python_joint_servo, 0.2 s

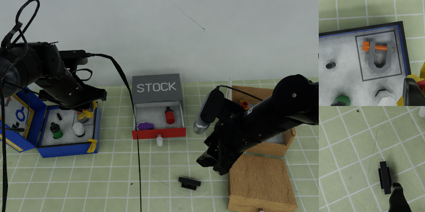R joints 28 101 -64 36 39 -63, 320 -41 111, 17 50 -85, 91 -41 -6, 43. L joints -7 109 -82 -4 44 0, 455 233 112, 36 -8 -93, -9 -99 5, 19. Camera 24 42 581, 67 2 -74, -1 -100 -4
right.servo_j([0.493, 1.756, -1.110, 0.634, 0.676, -1.093])
right.gripper.move(0.043)
left.servo_j([-0.117, 1.907, -1.438, -0.075, 0.769, -0.002])
left.gripper.move(0.019)

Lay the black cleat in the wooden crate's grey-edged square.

right.servo_j([0.683, 1.898, -1.278, 0.280, 0.815, -0.836])
right.gripper.move(0.048)
left.servo_j([-0.018, 1.964, -1.523, -0.053, 0.811, -0.019])
left.gripper.move(0.015)
